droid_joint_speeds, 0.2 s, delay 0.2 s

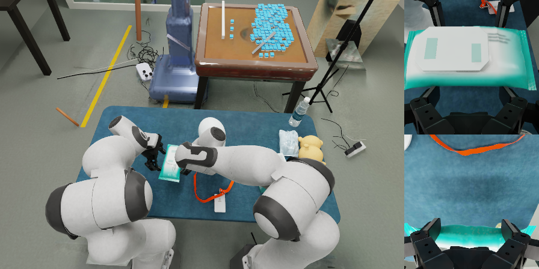R joints 43 3 2 -140 49 156 51, 372 150 165, 2 46 -89, -100 6 2, 85. L joints 9 -12 5 -152 -32 127 85, 379 257 166, -2 -46 -89, -100 6 0, 85. Camera -129 28 1169, 56 4 -83, 8 -100 1

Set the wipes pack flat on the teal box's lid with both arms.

[-0.18, -0.51, -0.12, -0.42, -0.19, -0.21, -0.09, 0.00, -0.25, -0.32, -0.28, -0.20, -0.24, 0.08, -0.38, 0.00]
